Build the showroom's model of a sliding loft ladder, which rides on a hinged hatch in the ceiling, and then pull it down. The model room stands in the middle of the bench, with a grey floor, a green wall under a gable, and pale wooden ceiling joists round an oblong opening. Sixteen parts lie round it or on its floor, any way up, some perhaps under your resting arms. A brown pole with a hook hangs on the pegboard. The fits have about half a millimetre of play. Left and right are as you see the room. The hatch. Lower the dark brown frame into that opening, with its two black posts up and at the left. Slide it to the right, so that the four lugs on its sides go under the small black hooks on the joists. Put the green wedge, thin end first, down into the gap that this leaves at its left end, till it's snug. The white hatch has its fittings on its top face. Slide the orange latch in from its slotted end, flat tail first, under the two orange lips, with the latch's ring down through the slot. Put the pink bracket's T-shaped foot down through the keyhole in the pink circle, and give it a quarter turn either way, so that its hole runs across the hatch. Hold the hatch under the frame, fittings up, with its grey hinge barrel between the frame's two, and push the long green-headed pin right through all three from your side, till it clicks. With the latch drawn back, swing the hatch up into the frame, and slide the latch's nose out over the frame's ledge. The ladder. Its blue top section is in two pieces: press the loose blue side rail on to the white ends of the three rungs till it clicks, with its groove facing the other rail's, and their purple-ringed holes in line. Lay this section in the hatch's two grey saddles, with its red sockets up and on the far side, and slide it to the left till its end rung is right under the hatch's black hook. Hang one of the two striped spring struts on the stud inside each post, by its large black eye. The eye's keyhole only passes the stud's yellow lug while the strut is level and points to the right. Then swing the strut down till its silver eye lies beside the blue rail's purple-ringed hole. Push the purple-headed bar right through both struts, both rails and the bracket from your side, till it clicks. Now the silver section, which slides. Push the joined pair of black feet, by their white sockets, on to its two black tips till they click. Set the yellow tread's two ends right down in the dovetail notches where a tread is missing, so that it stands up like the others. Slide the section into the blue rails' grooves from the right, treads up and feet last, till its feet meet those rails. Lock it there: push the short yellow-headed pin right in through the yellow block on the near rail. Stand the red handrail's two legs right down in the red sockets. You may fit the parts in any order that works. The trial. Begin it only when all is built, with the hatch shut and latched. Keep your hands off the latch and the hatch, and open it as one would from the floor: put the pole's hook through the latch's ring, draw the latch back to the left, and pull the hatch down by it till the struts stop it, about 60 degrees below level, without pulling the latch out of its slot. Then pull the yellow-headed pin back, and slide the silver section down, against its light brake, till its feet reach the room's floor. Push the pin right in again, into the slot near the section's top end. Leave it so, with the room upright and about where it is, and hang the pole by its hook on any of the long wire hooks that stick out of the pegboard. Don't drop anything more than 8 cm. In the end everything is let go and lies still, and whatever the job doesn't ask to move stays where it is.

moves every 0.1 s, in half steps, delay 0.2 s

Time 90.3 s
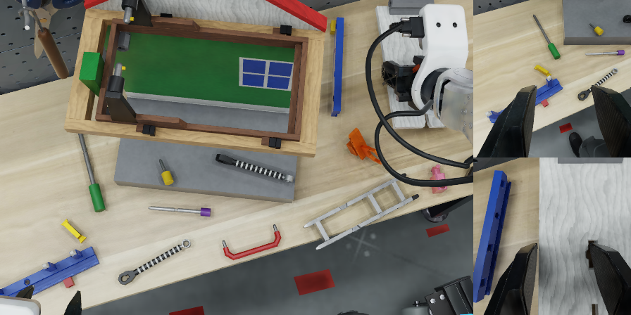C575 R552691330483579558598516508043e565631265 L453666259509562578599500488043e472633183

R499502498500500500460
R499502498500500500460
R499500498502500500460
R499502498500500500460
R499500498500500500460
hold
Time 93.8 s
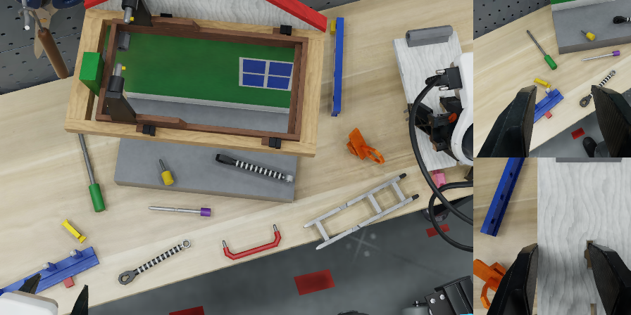C575 R558685313470571564595516527040e582635245 L457663261514557581595515473043e470632183

R477472469532460498490 L524488510513534528500
R475474469530460495490 L525488508513534528500
R472474470530460495490 L523490508513534528500
R471476470529460493490 L523490508513532528500
R469478467529462493490 L523490508513532528500
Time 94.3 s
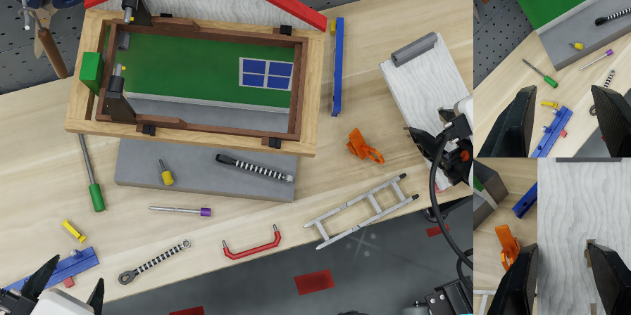C575 R554680308454558567585506553040e587633237 L461659264523553582581536454043e468630183

R467480467529462493490 L525488506513532528500
R464482464528462495490 L523490506513532528500
R466484464527460492490 L521490505513532528500
R468490463527462492490 L519492505515532529496
R468492463527462492490 L519492505515532529500
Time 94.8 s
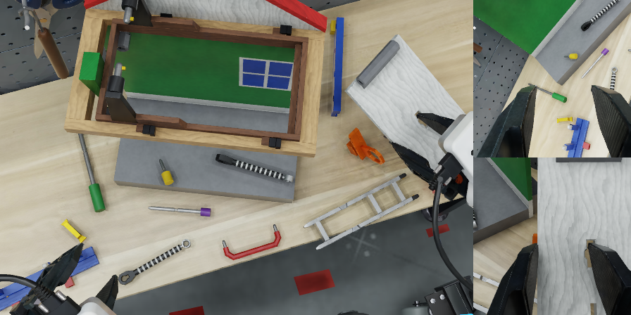C575 R546673302435544562563487576040e589632235 L467656266533551580554559440043e464629184

R466494463527462492490 L519492505515532529495
R464494462527462492490 L519492505516532527500
R462496462527464492490 L519492505516530527500
R462498462526464494490 L517492504516530527500
R462500463526462494490 L517492504516530527500
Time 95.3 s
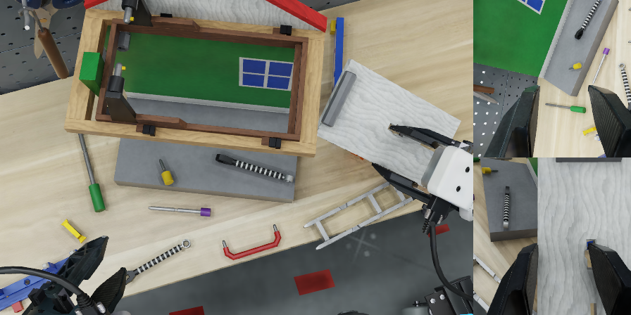C575 R538670296421535550538465586040e588632236 L471654267541550576524575438038e460628187

R463502466526462494490 L516492504516532527500
R461506465526464494490 L515494506516532527494
R459508465526464496490 L515494506516532527494
R458506469528464497490 L515492506516530527494
R458506471528466497490 L515490506516530527500
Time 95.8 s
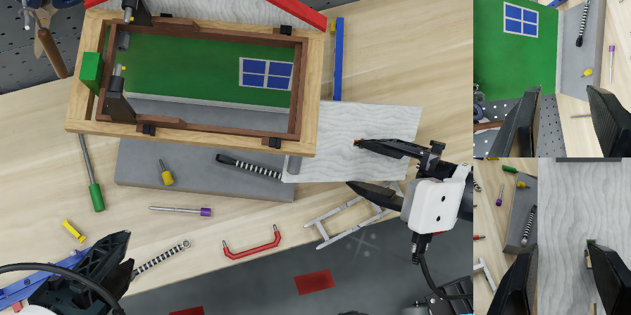C575 R528668291410529533512444582040e585634241 L475652268549550571491584447033e456627191

R455506472528466497490 L515490508516530527500
R454504472527466499490 L514490510514530526500
R453502474527466499490 L514490510513530528495
R451500473527466499490 L516490508513530528495
R449498473527466499490 L516488508514530526500
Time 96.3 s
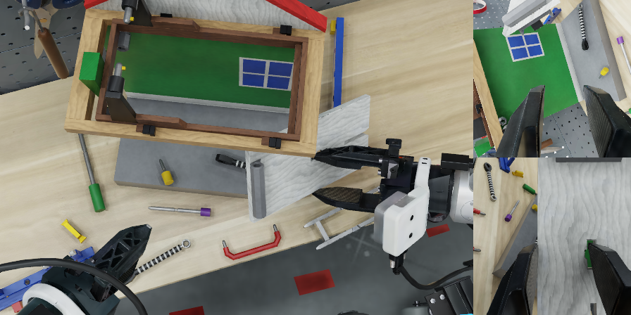C575 R518667288404525516493427568040e580636248 L479649270554553565464585461029e452627196

R450496471529466501490 L521486507514532526500
R455496466529468501490 L519488507513532528500
R458494462529468499490 L521488505513532528500
R463492460531468500490 L519488505513530528500
R463488460531468502490 L518490503514528526500
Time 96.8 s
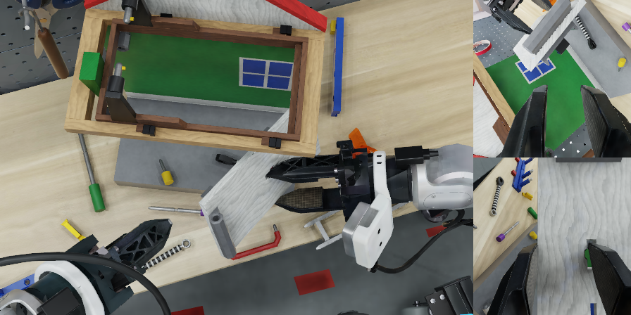C575 R507664283403524495476412541040e573636255 L483646272557559557436575486026e447624205

R477494469520478503490 L512496501510518519500
R486498482508490502490 L512496503510520519500
R494500490 L514492503513524522500
R493498494 L516490504516528527500
R495498495 L516492502514528526500
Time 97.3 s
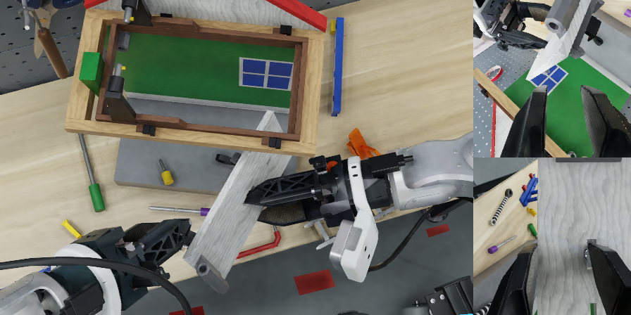C575 R502663278405526484471407523040e571635257 L487644273556564552422563507026e445622211

R495500495 L510496502510520517500
R497500497 L508498502510520517500
L509496504512522519500
L509492504511518515500
L507496504510520517500
